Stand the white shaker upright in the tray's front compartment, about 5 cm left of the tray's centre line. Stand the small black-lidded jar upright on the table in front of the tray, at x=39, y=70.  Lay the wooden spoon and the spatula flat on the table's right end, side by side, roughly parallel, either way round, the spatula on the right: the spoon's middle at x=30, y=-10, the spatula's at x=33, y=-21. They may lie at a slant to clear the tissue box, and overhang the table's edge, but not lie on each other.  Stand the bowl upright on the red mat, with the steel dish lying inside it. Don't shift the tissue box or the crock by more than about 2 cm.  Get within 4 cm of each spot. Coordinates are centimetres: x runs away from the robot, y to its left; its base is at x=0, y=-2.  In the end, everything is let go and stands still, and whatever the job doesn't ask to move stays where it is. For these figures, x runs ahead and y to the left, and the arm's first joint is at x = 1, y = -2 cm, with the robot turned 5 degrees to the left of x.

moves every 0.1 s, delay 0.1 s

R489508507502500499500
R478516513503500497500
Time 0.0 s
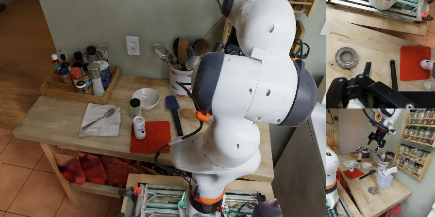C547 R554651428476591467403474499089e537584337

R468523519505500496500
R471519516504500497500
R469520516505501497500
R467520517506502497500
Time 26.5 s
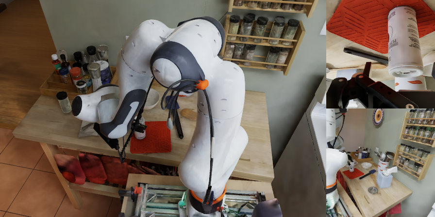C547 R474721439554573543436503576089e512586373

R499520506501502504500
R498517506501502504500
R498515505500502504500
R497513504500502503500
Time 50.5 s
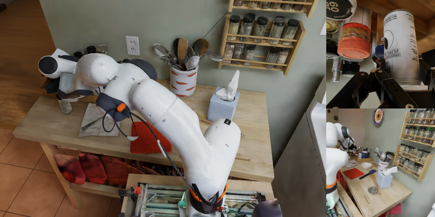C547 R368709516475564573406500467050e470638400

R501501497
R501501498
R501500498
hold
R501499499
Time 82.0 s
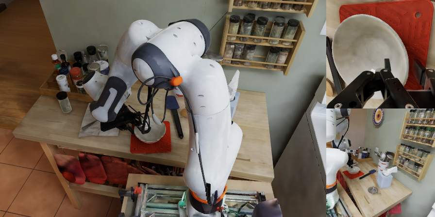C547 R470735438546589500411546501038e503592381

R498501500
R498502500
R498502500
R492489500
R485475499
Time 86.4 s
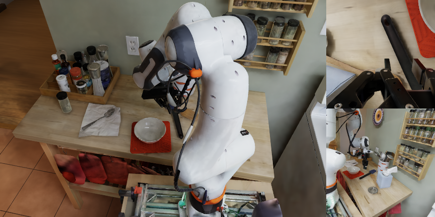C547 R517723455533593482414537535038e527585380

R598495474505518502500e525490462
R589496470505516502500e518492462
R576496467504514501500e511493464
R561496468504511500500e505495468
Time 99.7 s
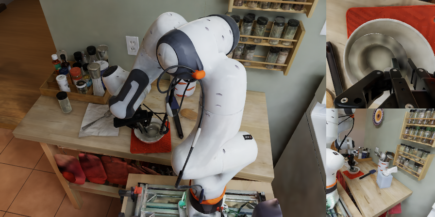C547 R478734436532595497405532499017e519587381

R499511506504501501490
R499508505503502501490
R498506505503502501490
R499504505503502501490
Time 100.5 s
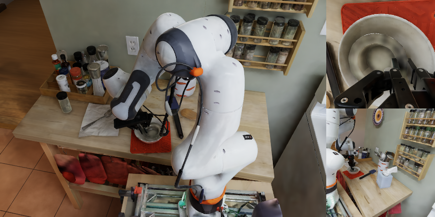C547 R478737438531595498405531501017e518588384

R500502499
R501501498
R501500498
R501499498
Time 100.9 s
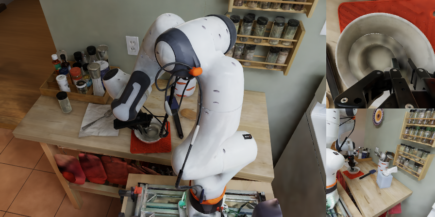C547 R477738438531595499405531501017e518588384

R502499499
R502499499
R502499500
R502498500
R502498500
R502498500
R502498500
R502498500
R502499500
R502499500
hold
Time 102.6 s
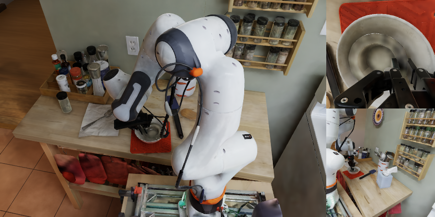C547 R478737438531595500405531501017e518588384

R500500500500500500512
hold
hold
hold
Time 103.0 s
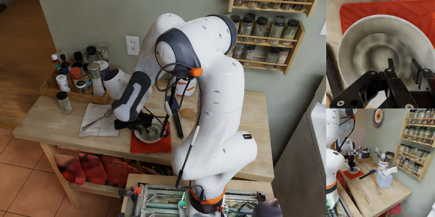C547 R478737438531595500405531502029e518588384

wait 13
R494477500
R488453500499502500500
R503448501498507500500
R520450501498511499500
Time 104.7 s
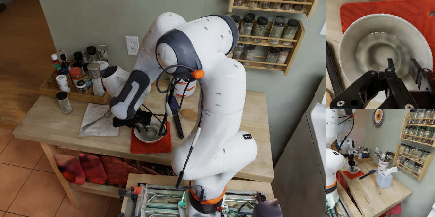C547 R477734438530595500405530502029e519587382

R538461499497514499500
R549474497495516500500
R554483495495517501500
R555487495495518501500
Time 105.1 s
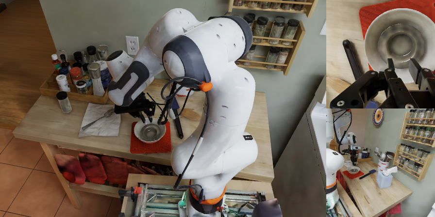C547 R484720440530595495406530516029e523584370

R539491493495513501500
R537493492495515502500
R538495491495519503500
R531497491496515503500
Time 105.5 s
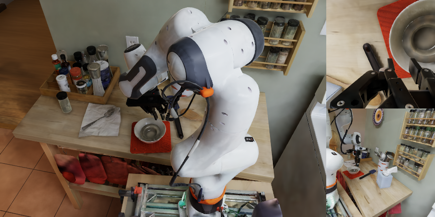C547 R497718441527595488410530531029e526582366

R536498493496518504500
R537498492497521505500
R541499493497525506500
R544499493497527506500
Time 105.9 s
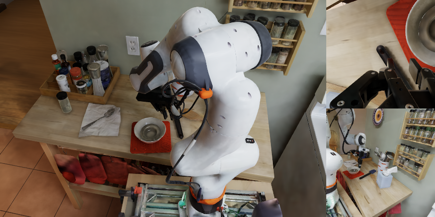C547 R507717441521596482416527547029e528582363

R544500493498528506500
R543500493499528506500
R542500493499529507500
R542500494500529507500
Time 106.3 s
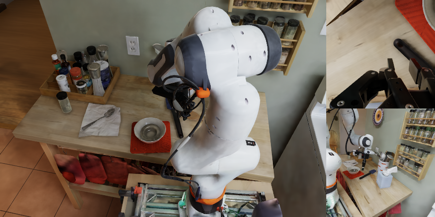C547 R520717441512597477428524565029e530582362

R542500495501530507500
R543500495501530507500
R543500495501530506500
R543499496502529506500
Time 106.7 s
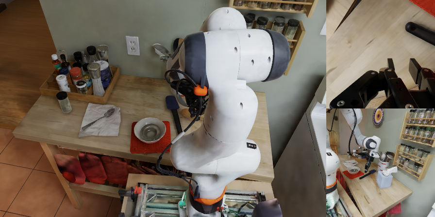C547 R536717440497597476450520584029e533581360

R529500497502522505500
R529499496502521505500
R531499496502522505500
R526499497501519505500
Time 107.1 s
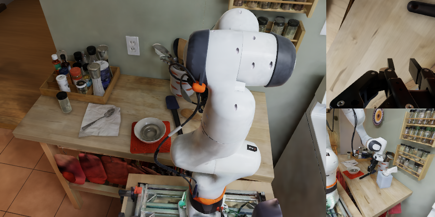C547 R546716439489597478467517593029e535581359

R531499496502521505500
R535498497503522505500
R529498498502519505500
R533498498503521505500
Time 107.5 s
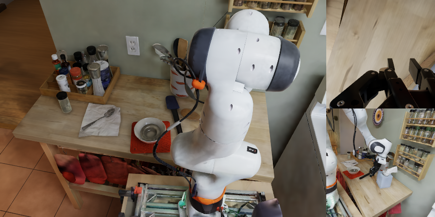C547 R556716438482597483484514598029e537581358

R536497500504522505500
R530497501503519504500
R534497501504521504500
R537497501504522504500
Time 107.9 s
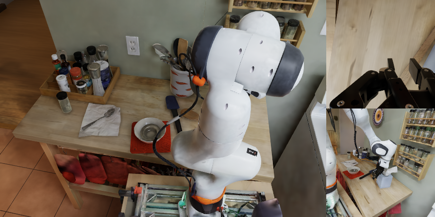C547 R568715437475597491504510599029e539581357

R531499501504519503500
R534499501504520503500
R532500501504519503500
R532500502503519503500
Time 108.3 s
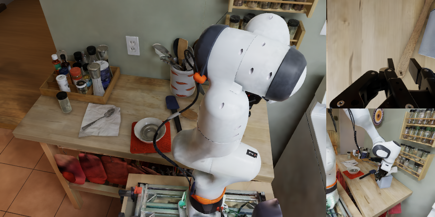C547 R578714436473596501522505597029e540582356

R524501502502515502500
R521502502501513502500
R518504503501512501500
R518504503501511501500
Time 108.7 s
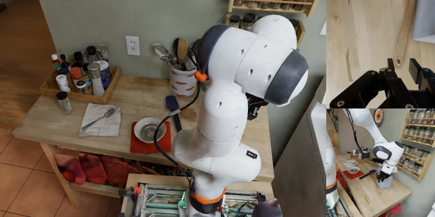C547 R585712436472596508534502594029e540582355

R517504502501510502500
R516504502501510502500
R515504502501509502500
R515505502500509502500
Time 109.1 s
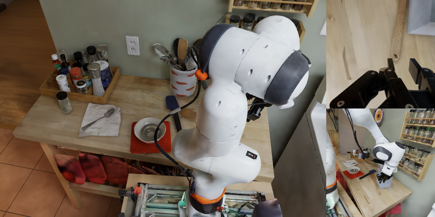C547 R589712435473596512541500591029e541582355

R514505502500508501500
R513505502500507501500
R510505502500506501500
R507505502499505502500
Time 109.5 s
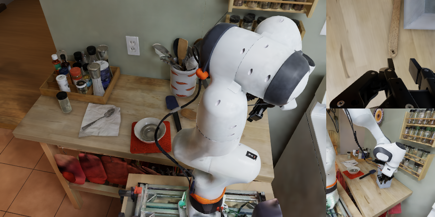C547 R592712435474595514545499589029e541582355

R505505502499504502500
R505505502499504502500
R504505502499504502500
R504505502499504502500
R504504502499503501500
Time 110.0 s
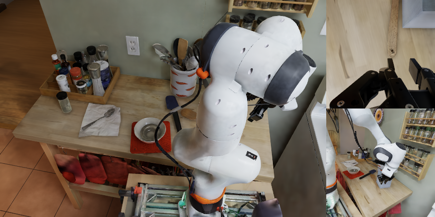C547 R593712435473595515547499588029e542582356

R503503502
R501502502
hold
hold
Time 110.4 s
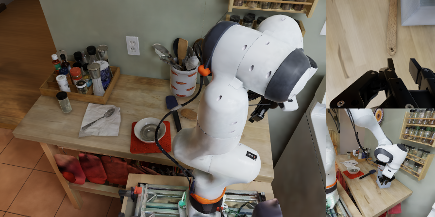C547 R594714436473595515549500587029e543582357

R498499501
R498499501
R498499500
R499499500
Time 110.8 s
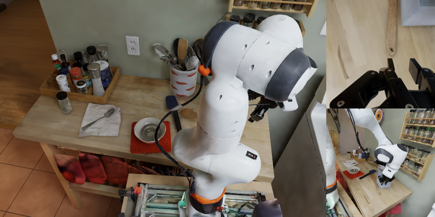C547 R594714436473595514549501587029e543582358

hold
hold
hold
hold
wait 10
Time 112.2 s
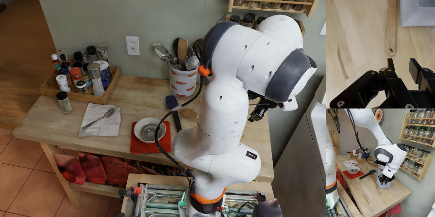C547 R593713436473595515549500587029e543582357

hold
hold
R495513502500500500511
R490527505500501500511
R486539507500502500509
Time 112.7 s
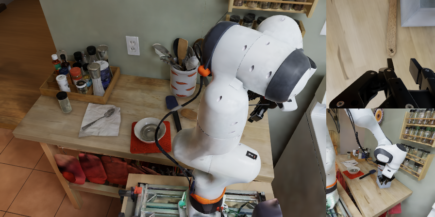C547 R593714436473595515549500587035e543582358

R485549508
R487553507
R489552507
R494541506
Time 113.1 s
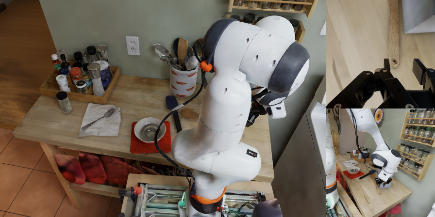C547 R587725438473595517552499585040e545583364

R496536506
R498531507
R498527508
R499525508
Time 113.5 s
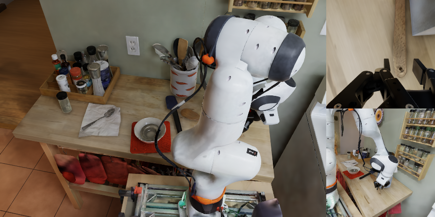C547 R585734438473595516552500585040e547584373

R500522509
R500520509
R501518509
R500517508
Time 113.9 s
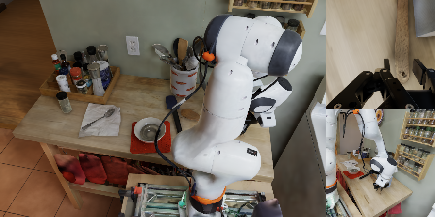C547 R583739439474595516552500585040e548586379

R500517508
R500517507
R501514507
R501511507
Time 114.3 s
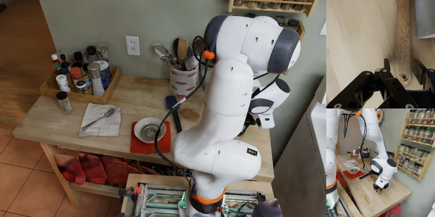C547 R583742440474595516552500585040e548587382

R502509507
R502507507
R501507506
R501507506
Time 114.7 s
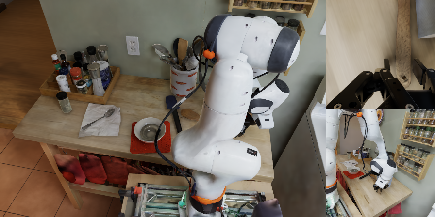C547 R583742440474595516552500585040e549587383

R501507505
R502506503
R502504501
R502501500
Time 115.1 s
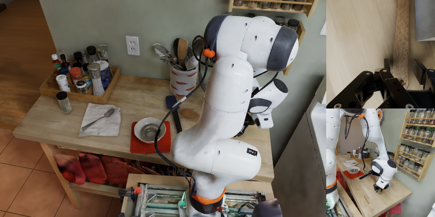C547 R583744441474595515550500587040e549588385

R502499499
R501497499
R500497499
R499497499
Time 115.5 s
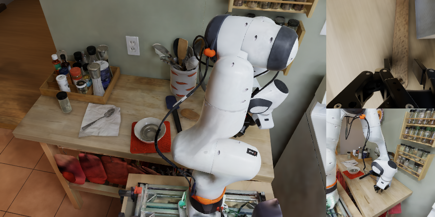C547 R584745441474595515550500587040e550589386

R498497500
R498497500
R498497500
R498497500
R498498499
R498498499
R498499498
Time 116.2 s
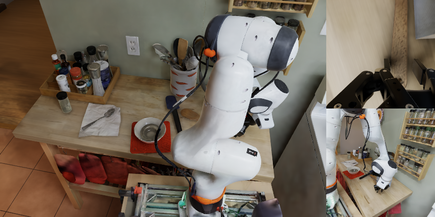C547 R584744442474595516550500587040e550589386

R498499498
R498500498
R498500498
hold
hold
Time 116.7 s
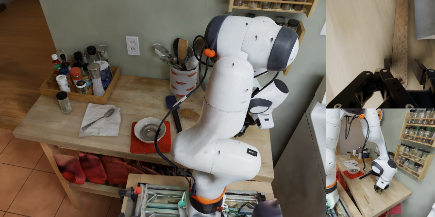C547 R583744441474595516550500587040e549589386

hold
hold
hold
R500500500500501500460
R500500500500501500460
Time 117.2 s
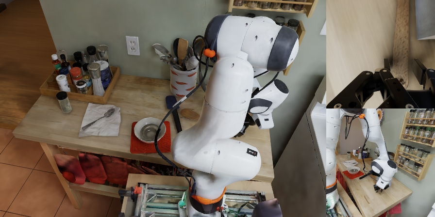C547 R583744441474595516550500587039e549589386

R500500500500501500463
R500500500500501500474
R500500500500501500477
R500500500500501500477
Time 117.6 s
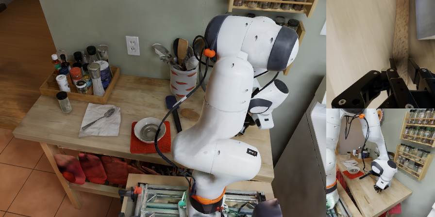C547 R583744441474595516551500586024e549588385

R500500501500501500477
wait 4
R500477501
R500454500
R500456500
R498465498
R497481495
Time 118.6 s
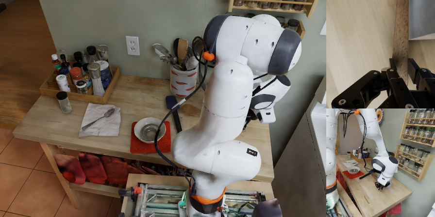C547 R584738443475596515551500586024e548586379

R497494492
R499500492498499501490
R500501495
hold
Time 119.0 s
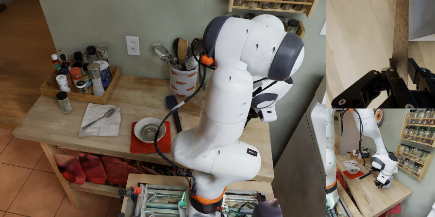C547 R583733441474595517552499586024e546584373

hold
R500499503
R500499503
R500499503
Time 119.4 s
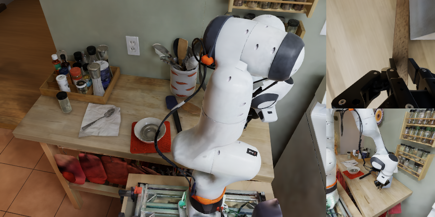C547 R583733440474595516551500586024e546584373

R501499503
R501499502
R501500502
hold
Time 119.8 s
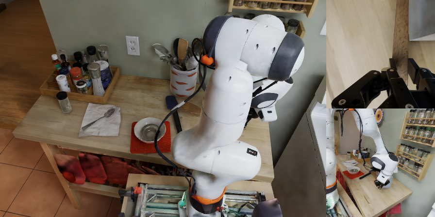C547 R583733441474595516551500586024e546584373

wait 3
R502499499500491499490
R503497498500483498490
R506495497500476497490
R507494496501473497490
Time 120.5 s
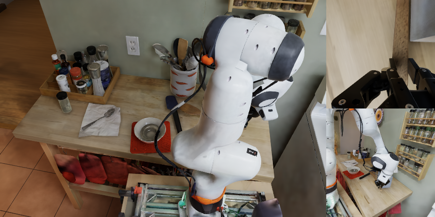C547 R583732441473596513544500590024e546584373

R508494496501471498490
R509494496501471498490
R510495496501470498490
R511495497500470498490
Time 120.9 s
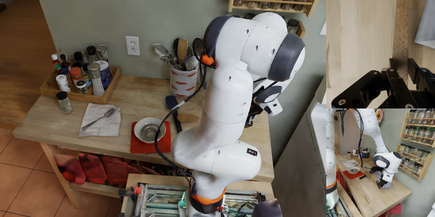C547 R585730440473596506519499598024e547584373

R512496497500470500490
R513497498499470501490
R515500498499470503490
R516502499499470504490
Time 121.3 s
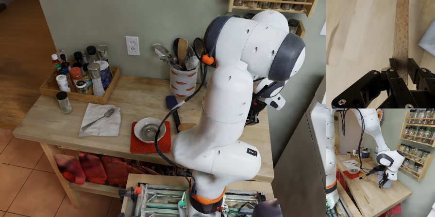C547 R587727439473596498490499600024e547584373

R516504500498470505490
R516506501497470506490
R517514503498471503490
R518522505499471500490
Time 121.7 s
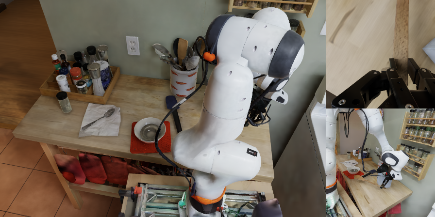C547 R590726439471595489463500593024e549586378

R513531504500479499490
R507535503500486500490
R505535504501491500490
R504532505501494499490
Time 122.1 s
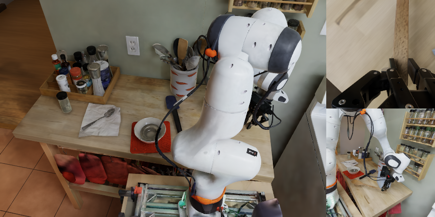C547 R593732439473595482448501585024e551588385

R503528507502496500490
R502524508503497500490
R502521509504497500490
R502519508504498500490
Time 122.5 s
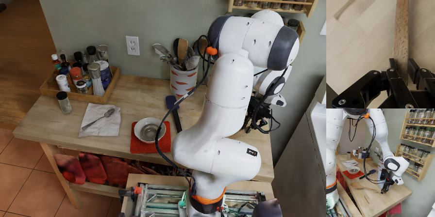C547 R593737438474595480445503584024e552591389

R502519508504498500490
R502519507503498501490
R501517507503498501490
R502514507503498501490
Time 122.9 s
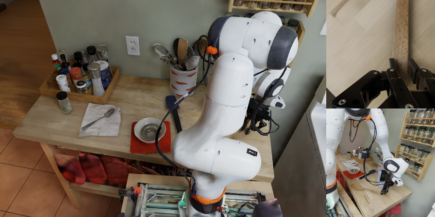C547 R593740438474595480445503584024e553592391

R502512507504498500490
R502510507504498500490
R501509507504498500490
R500509507504498501490
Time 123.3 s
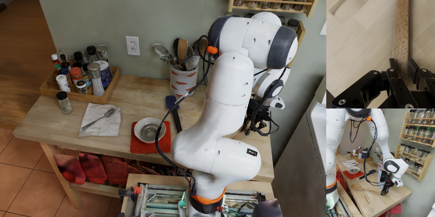C547 R593741439475595480445503583024e553593393

R500508505503499501490
R500506502
R501504501
hold
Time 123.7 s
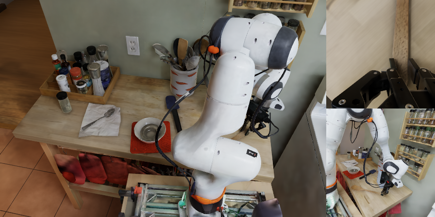C547 R593743440474595482444500583024e554593393

hold
hold
hold
hold
